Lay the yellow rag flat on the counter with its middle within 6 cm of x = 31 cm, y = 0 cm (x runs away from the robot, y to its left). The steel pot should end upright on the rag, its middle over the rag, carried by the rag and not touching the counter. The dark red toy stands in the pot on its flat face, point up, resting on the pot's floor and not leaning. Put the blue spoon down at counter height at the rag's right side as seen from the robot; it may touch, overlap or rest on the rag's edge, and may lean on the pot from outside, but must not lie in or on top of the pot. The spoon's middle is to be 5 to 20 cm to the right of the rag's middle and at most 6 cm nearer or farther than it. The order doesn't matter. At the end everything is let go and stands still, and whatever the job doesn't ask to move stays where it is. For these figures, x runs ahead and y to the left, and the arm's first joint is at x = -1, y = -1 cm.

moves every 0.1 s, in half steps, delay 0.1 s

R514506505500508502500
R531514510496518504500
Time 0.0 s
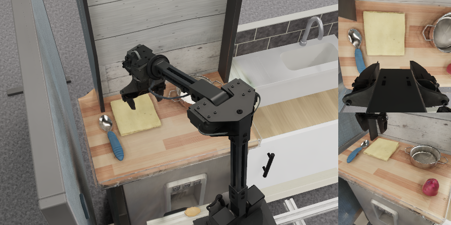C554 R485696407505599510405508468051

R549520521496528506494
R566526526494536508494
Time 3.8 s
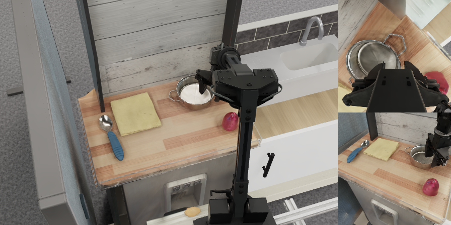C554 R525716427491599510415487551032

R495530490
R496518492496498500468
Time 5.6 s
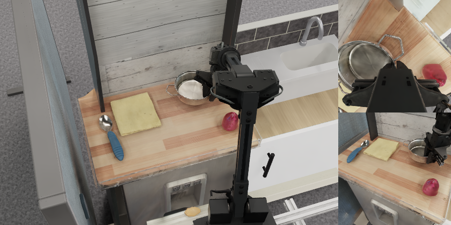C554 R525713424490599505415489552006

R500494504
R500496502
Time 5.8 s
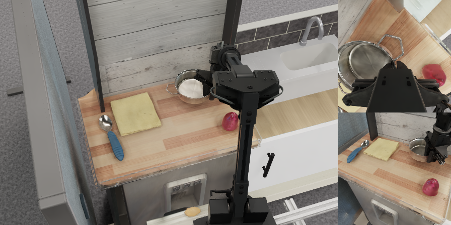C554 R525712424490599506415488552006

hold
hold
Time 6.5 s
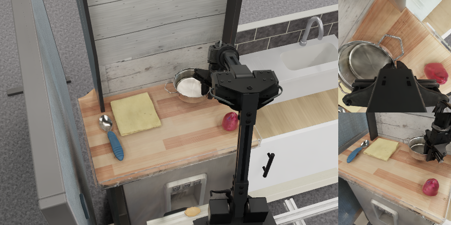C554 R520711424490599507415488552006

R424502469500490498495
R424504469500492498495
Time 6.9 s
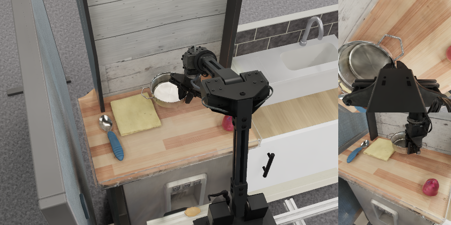C554 R506710419490599506413488548006

R440504474
R428504468500494500495
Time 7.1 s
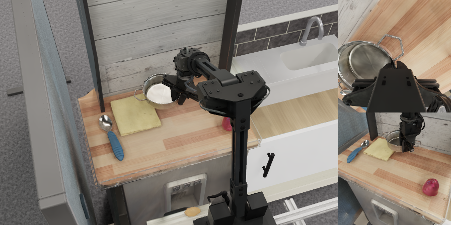C554 R500710417490599506413488548006

R444504475500492500495
R455510479500492500495
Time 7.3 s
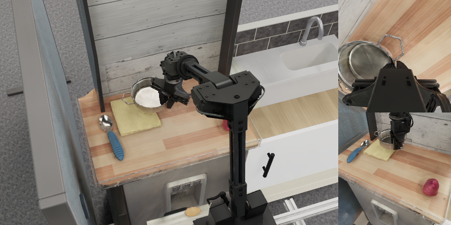C554 R495710415490599506412488546006

R457516481
R459518480498494500495
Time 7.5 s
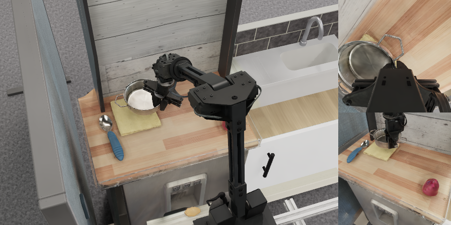C554 R490710413489599507412487545006

R465520480498494498495
R479516489
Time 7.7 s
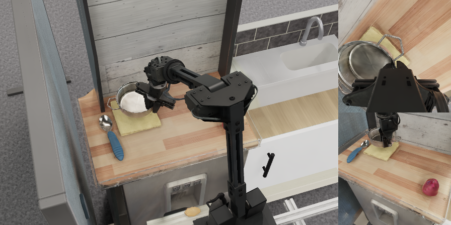C554 R487711412489599506411487544006

R492522492
R498526496
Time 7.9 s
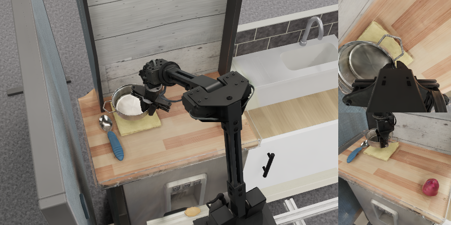C554 R486712412489599507411487544006

R502526496
R502526494
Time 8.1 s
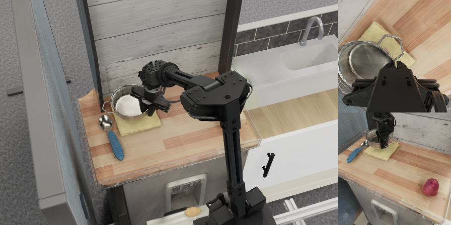C554 R486714412489599507411487544006

R502524496
R502526494
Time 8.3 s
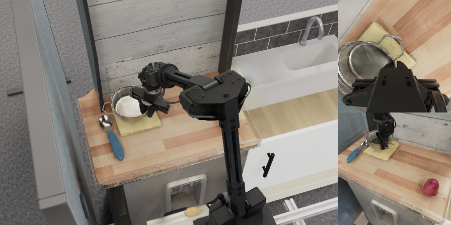C554 R486715412489599508411487544006

R504526494
R504520494496500498525
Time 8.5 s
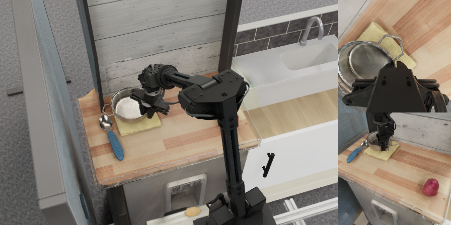C554 R486716412489599507411487544009

R502514494498498500525
R502510494498498500518
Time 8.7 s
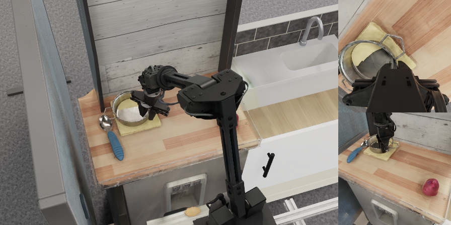C554 R486716412489599508411487544027

R504510494
R504510494
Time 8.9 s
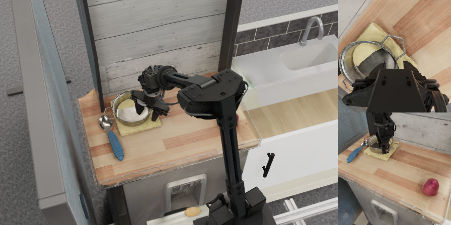C554 R486716413489599508411486544029

R504510492
R504508494
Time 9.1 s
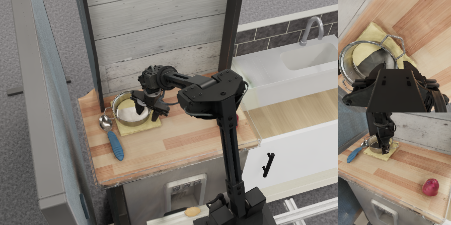C554 R486717412489599508411487544029

R502506498
R502504500
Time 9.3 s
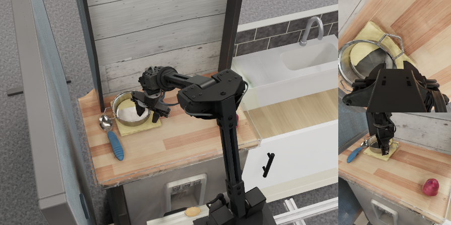C554 R486717412489599507411487544029

hold
hold
